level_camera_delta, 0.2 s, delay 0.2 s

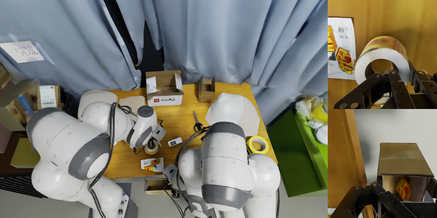R 46 1146 195, -15 98 8, 0 9 -100, 67. L -78 1065 416, 0 100 0, -17 0 99, 19. Camera 1127, 0 86 51, 100 0 0

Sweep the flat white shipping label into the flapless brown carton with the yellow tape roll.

R500500500500500500499 L501503499500500500481
